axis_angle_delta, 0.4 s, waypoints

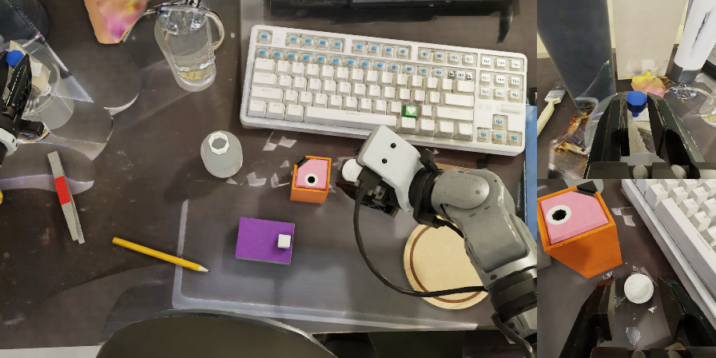R 291 -81 18, 28 69 -67, 92 -39 -1, 41. L 334 317 128, 98 0 -20, 0 -100 1, 19. Camera 100 0 729, 23 3 -97, 14 -99 0

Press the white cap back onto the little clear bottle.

right position: 0.0 0.0 0.0; rotation: -0.74 0.41 -0.53 0.1; gripper: 0.0
left gripper: 0.0
